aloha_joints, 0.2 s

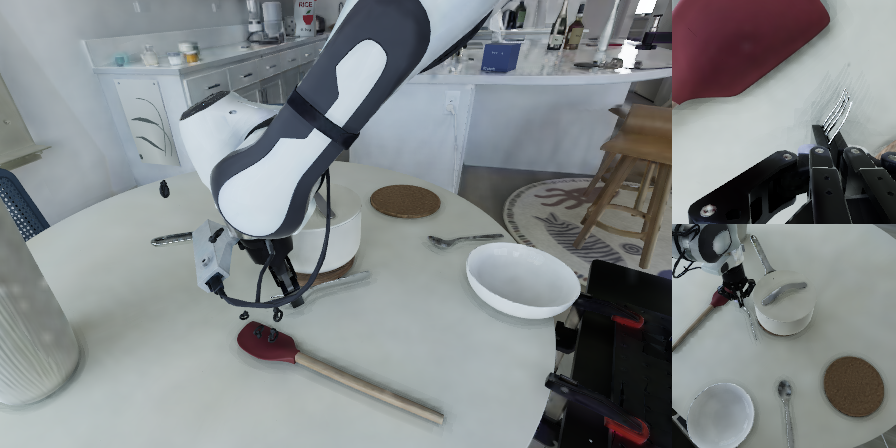R joints 27 44 -10 -95 -2 128 142, 607 162 24, -13 -20 -97, 84 -54 -1, 6. Camera 281 493 445, 50 -70 -51, -82 -57 -2
[0.465, 0.767, -0.179, -1.666, -0.028, 2.232, 2.480, 0.07]

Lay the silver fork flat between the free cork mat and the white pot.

[0.475, 0.642, -0.190, -1.688, -0.044, 2.122, 2.473, 0.00]
